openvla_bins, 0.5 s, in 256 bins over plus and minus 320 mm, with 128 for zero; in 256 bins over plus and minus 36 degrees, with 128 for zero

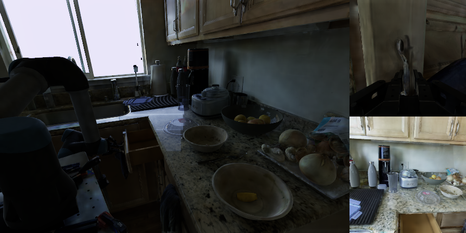R -346 199 1041, 85 33 41, -43 88 18, 17. Camera 424, -4 -93 -37

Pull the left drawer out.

118 130 125 128 128 128 51
